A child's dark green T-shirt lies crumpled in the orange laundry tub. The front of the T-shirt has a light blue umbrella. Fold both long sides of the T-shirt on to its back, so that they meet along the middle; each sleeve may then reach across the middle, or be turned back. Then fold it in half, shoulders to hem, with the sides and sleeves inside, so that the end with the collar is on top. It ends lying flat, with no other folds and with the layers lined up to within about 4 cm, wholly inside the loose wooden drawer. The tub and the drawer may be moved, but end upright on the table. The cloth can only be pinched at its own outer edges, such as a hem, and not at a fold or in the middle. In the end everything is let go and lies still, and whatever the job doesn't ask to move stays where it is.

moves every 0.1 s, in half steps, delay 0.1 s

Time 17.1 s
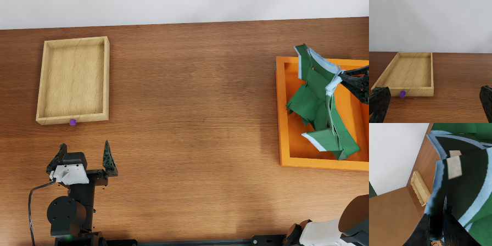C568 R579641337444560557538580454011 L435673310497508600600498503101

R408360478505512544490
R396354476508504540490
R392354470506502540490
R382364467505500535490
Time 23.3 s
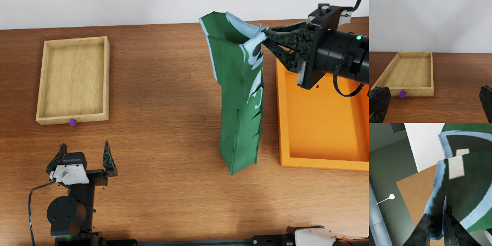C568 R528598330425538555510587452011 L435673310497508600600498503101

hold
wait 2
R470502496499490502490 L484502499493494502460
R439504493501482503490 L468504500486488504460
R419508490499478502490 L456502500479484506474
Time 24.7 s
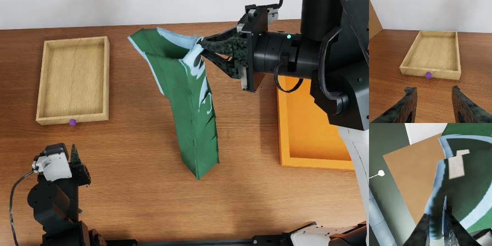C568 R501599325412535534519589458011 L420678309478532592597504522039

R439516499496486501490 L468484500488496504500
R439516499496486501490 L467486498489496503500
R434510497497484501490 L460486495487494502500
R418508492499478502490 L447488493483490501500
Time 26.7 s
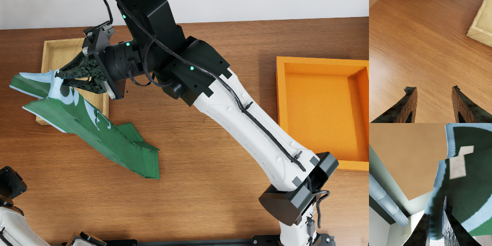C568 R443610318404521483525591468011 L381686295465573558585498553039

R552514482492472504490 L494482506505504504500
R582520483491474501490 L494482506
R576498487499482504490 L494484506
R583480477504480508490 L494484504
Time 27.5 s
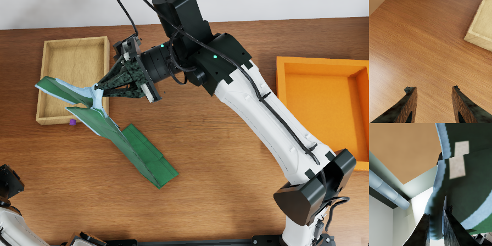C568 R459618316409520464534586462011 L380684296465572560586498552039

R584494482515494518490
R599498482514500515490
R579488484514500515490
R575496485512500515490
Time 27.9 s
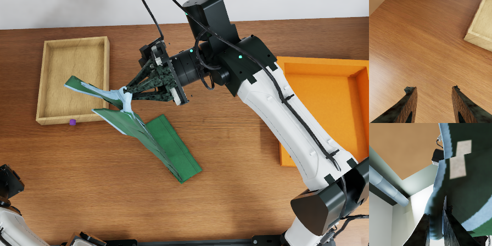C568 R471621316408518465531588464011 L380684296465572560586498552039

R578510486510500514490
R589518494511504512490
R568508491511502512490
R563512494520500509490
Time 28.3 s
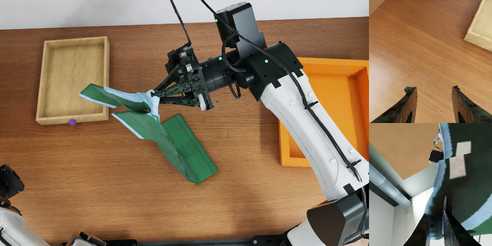C568 R483625316406517469528589463011 L380684296465572560586498552039

R566522492525500502490
R574528506538502500490
R549512518546500507490
R544530527548500501490
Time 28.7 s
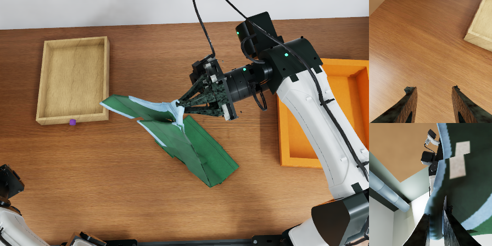C568 R494630314407522471532587462011 L380684296465572560586498552039

R546546528542500495490
R557558532538504487490
R544550527531502489490
R546558521525504487490
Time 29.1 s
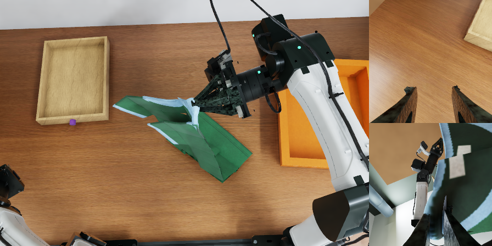C568 R501636317408531477536591478011 L380684296465572560586498552039

R551568519522504484490
R559572520523506482490
R550552514521504486490
R543542510521502488490
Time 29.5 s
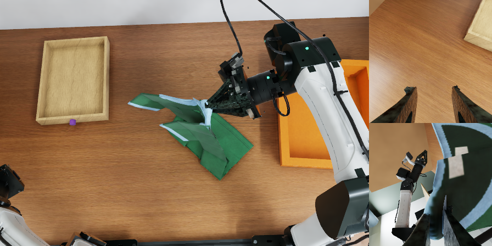C568 R508646321411542483544589485011 L380684296465572560586498552039

R537534508520502490490
R534530507520502492490
R531522502517502493490
R525516500515502494490
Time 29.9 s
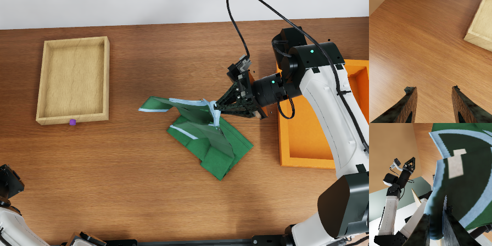C568 R513653323414549488550586491011 L380684296465572560586498552039

R523512499512502496490
R522508499509502497490
R520508498509502497490
R520508498511502499490
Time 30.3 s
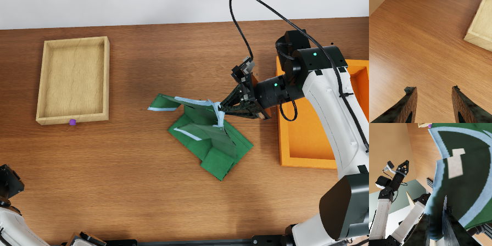C568 R516656324415553491553584494011 L380684296465572560586498552039

R518506497509502499490
R516502495508502501490
R512498496506500500490
R511494493
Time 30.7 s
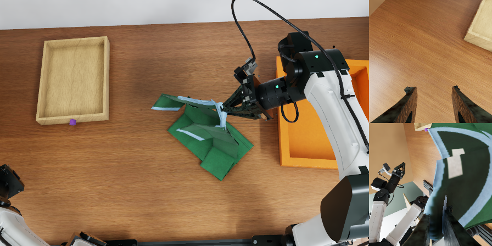C568 R517658325416555493555583496011 L380684296465571560586499552039

R508492494
R508492494
R506490494
R504492493
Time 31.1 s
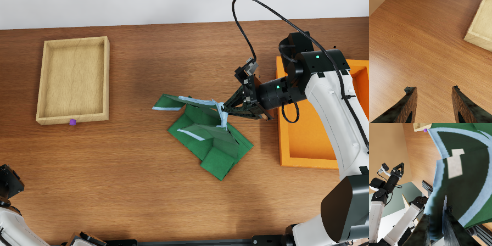C568 R518659325417555493555583497011 L380684296465571560586499552039

R502494494
R501498496
hold
hold
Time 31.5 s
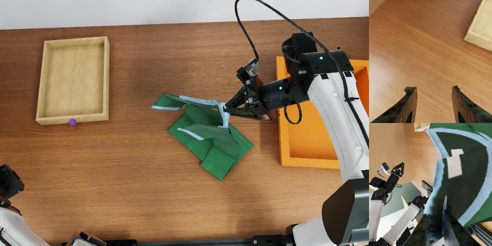C568 R519658324417555494555583498011 L380684296465572560586499552039

hold
hold
hold
hold
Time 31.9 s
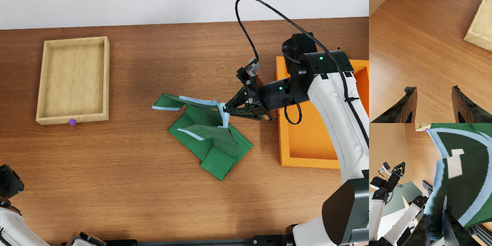C568 R518658324416554494554584498011 L380684296465572560586499552039

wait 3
R516522514502496488490
R535542528504490476490
R534546537508488475490
R542558552514484469490
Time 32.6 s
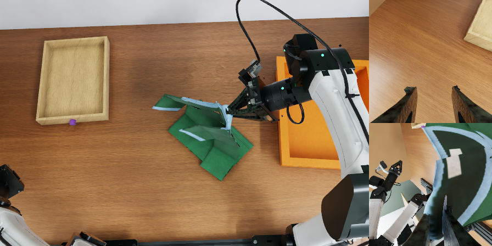C568 R521660325419557491558582497011 L380684296465572560586499552039

R548564554514482463490
R543554548513484466490
R548562547514482465490
R553566549513480460490
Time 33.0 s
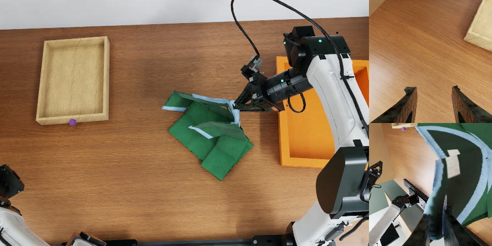C568 R526667331428568489568573505011 L380684296465572560586499552039

R548558545511484466490
R550564546510484463490
R553568549509482461490
R548562545508484465490
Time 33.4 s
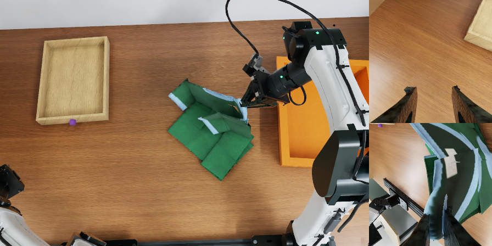C568 R532675336439578487577562514011 L381684296465572560586499552039

R551570544507478466490
R554574547508474471490
R549572548508472475490
R551578544508470477490
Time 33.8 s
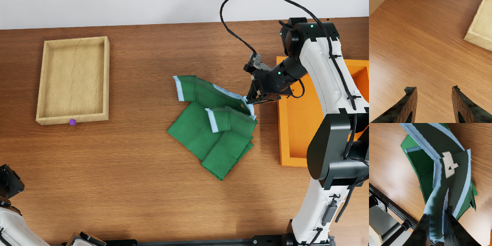C568 R538684342451586484583552523011 L381684296465572560586499552039

R549578544507468479490
R546574545506468481490
R537558535506474483490
R532550530505476485490
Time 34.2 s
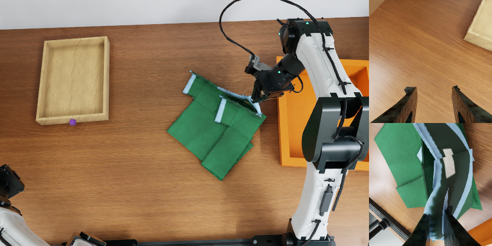C568 R544694347459589480582545535011 L381684296465572560586499552039

R529544528506480487490
R529546528504482487490
R528546524502484488490
R526542523502486488490
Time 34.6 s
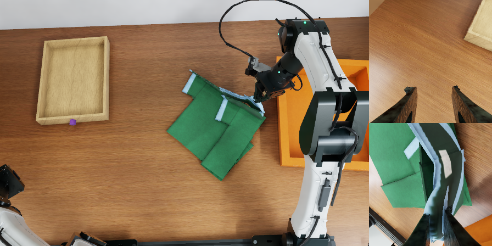C568 R546699350464591479580542543011 L381684296465572560586499552039

R522538522501488490490
R521534520501488490490
R519534519501490490490
R520534517501490490490
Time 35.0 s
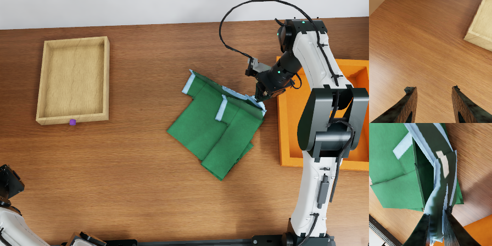C568 R548702352466591478578540548011 L381684296465572560586499552039

R520532517501492490490
R518528515501494490490
R515524513501496492490
R513522513501496492490
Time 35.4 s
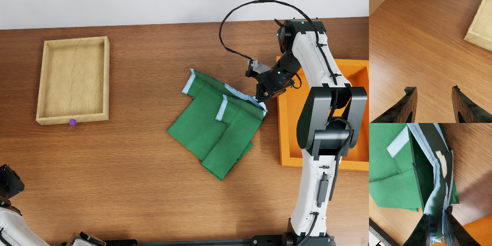C568 R549703352468592477577539550011 L381684296465572560586499552039

R512522515501496492490
R512522515501498492490
R510518508498498493490
R505512504
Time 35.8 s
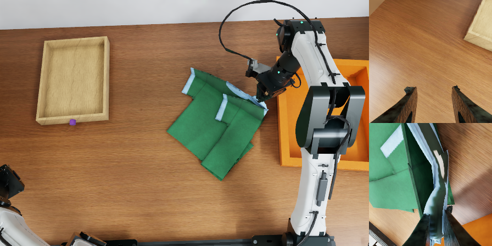C568 R550705353470593477577538551011 L381684296465572560586499552039

R503504505
hold
hold
hold
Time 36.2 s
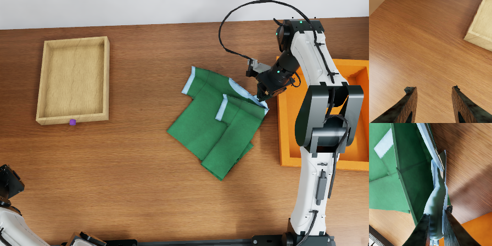C568 R551706354472593477578536552011 L381684296465572560586499552039

R499502497
hold
hold
hold
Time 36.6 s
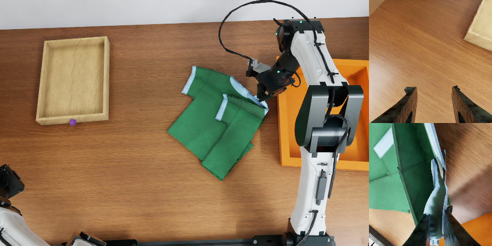C568 R551706354472593477578536552011 L381684296465572560586499552039

hold
hold
hold
hold
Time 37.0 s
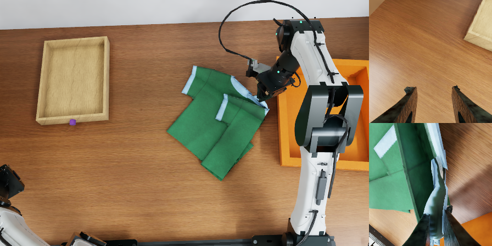C568 R551706354472593477578536552011 L381684296465572560586499552039

hold
hold
hold
hold
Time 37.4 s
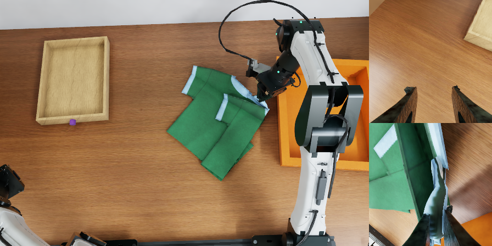C568 R551706354472593477578536552011 L381684296465572560586499552039

hold
hold
hold
hold
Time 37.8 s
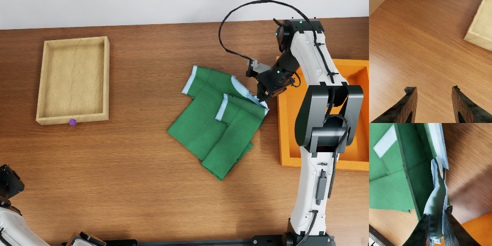C568 R551706354472593477578536552011 L381684296465572560586499552039

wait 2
R500500500500500500514 L523502518498506499500
L547506537496512499500
L565510547496514499500
R500496500502500501491 L546510532496508499500
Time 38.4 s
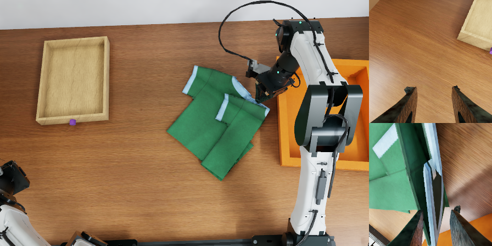C568 R551707354472593476578537551023 L385684300468572562589500546039

R500492500502500501506 L545510530496504499500
R500490500502500501510 L549510535496506499500
R500486500502500501508 L563512544496510499500
R501486503 L542508531
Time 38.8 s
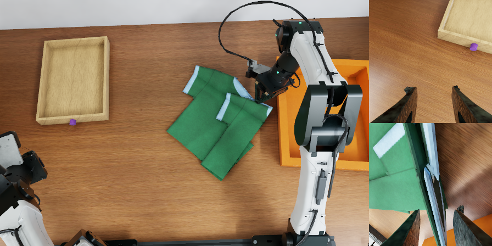C568 R551707354472593476578537551029 L395686307474573563593500538039

R503474503509508499506 L541510530496502499500
R506464508518514497506 L547510537494504498500
R507452504522520497500 L561514545494508498500
R508444501518518496500 L541512530494502498500
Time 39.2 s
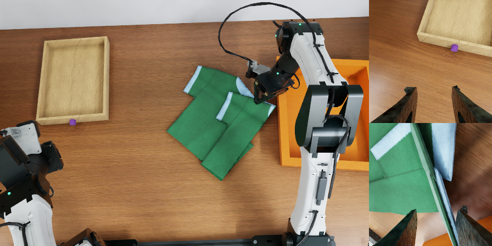C568 R551707354472594479579535550034 L405687314479574564595501530039

R515436501520522496500 L538510532496502499500
R522442503523524495500 L544508540496504501500
R527442501523528495500 L558510549494508500500
R523448499516522495500 L538504538
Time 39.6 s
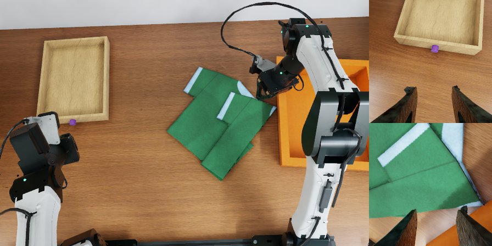C568 R552702355472596491584529547034 L415690320485576563597501523039

R528454497518524496500 L534492545499502502500
R534462499521524494500 L540484557503504503500
R544462495523528495500 L556484567502510501500
R535462497518522496500 L537484552
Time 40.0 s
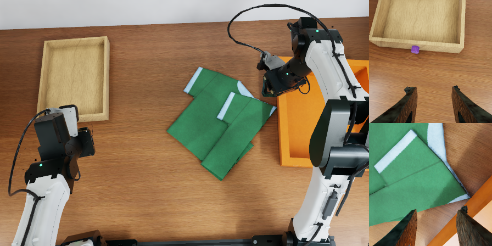C568 R556698356474597503589522541034 L424693325489579561599502516039

R535460495518522496500 L539486553504504501500
R537464497521524494500 L548486560504506501500
R543464497523528493500 L561490569502510501500
R535464495516522495500 L541488554502506501500
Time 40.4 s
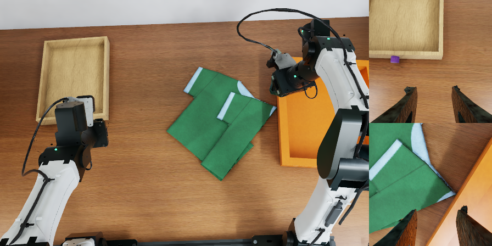C568 R562696357478596516593516534034 L433695332493580560600502509039

R534464492516522495500 L543486554502506501500
R537466496521524494500 L550488559504508501500
R544466495523528495500 L565490570502512501500
R536466493518522496500 L546492553502508501500
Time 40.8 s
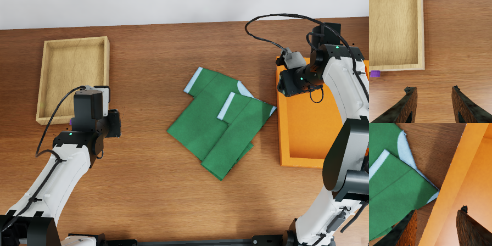C568 R567693358482595527596511526034 L442695339498581559600502502039

R536466493518524496500 L547490556502506501500
R537468496520524496500 L554492560502508501500
R544466494525528496500 L570494569500512500500
R536468493518522496500 L550496552500508500500
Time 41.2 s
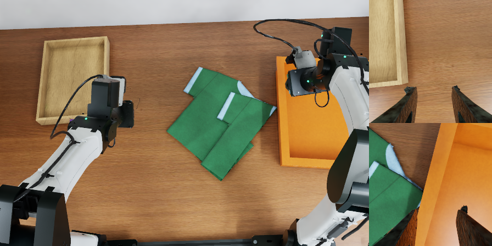C568 R572691359488592538598506517034 L451696347502581558600502494039

R535468490518524496500 L551496551500508500500
R539468496520524496500 L556498554500510500500
R547466492523528495500 L572500564498514499500
R537470491518524497500 L554502547497510501500
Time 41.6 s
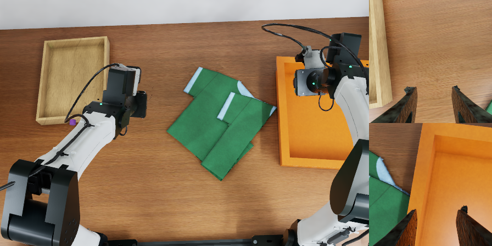C568 R577689360494588548600503508034 L459697354506582557599502488039

R535470490518524496500 L554502547498512499500
R538468494522524497500 L561502552498514499500
R547466492525528496500 L574504562498516499500
R537470489518524497500 L561504545498514499500
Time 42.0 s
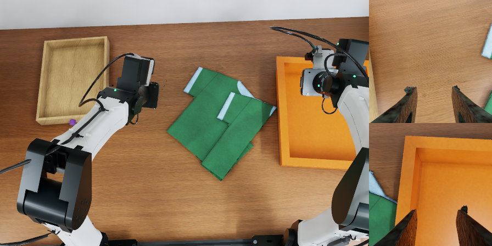C568 R583686361501582557600500498034 L468698362509583556598502482039

R523476487511516499500 L563504544498516499500
R513480487506510500500 L566506549496518501500
R510482489507508498500 L581506561498520499500
R508480490507506498500 L563508544498518499500
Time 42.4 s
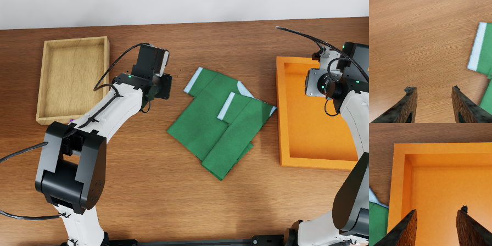C568 R585685360505580559600500493034 L477700369512584554597501476039

R508480490506506500500 L564508542496518499500
R506480494504506499500 L566508547496518501500
R503490497 L578508557498520499500
L566510541498518499500
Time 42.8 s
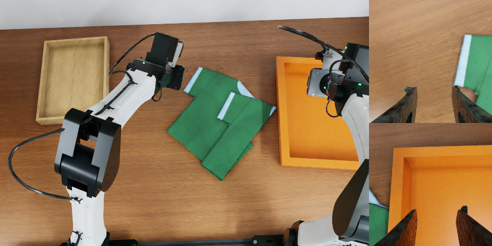C568 R586683359507579561600499490034 L486701376516585551595501469039

R499504497 L558512534498518499500
L549510531498516499500
L548508533498514499500
L544510525498512499500
